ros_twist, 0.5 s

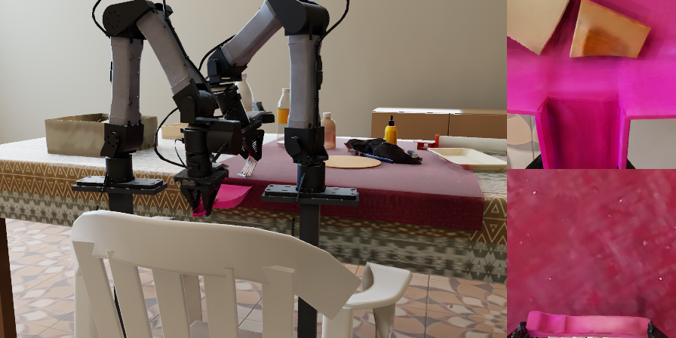R 172 -58 55, 34 -29 -90, -62 -79 2, 49. L -26 14 -44, 14 -1 -99, -15 -99 -1, 26. Camera -1063 -323 261, 96 20 -19, 21 -98 0

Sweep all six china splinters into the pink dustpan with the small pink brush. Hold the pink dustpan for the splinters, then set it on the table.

right_twist: {linear: {x: -0.043, y: 0.055, z: 0.038}, angular: {x: 0.02, y: 0.07, z: 0.22}}
right_gripper: {position: 0.007}
left_twist: {linear: {x: 0.000, y: -0.001, z: 0.000}, angular: {x: -0.01, y: 0.00, z: 0.00}}
left_gripper: {position: 0.000}
